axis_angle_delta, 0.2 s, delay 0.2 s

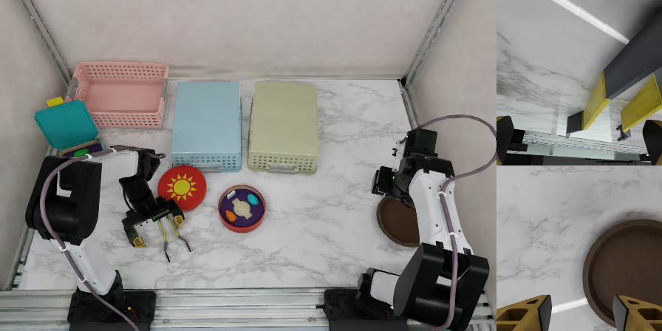R 256 -378 127, 32 -9 -94, -27 -96 0, 45. L 180 211 24, -42 -25 -87, 52 -85 -1, 92. Camera -170 -2 969, 51 -2 -86, -1 -100 1

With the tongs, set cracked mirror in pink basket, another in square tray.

right position: 0.0 0.0 0.0; rotation: 0.09 0.94 -0.32 0.1; gripper: 4.5
left position: 0.3 -0.1 -1.3; rotation: 0.17 0.98 -0.13 3.7; gripper: 9.3
